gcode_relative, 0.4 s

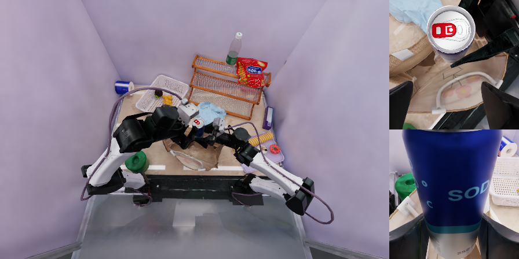R 204 8 314, 31 95 4, 95 -31 -2, 51. L 169 59 402, 50 -61 -61, -74 -67 5, 80. Camera -108 49 967, 45 -4 -89, 0 -100 5

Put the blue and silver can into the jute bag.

T1 G91 G1 X0.6 Y0.2 Z-0.7 A0.0 B0.0 C0.0 S46.0
T2 G91 G1 X-0.2 Y0.6 Z-0.1
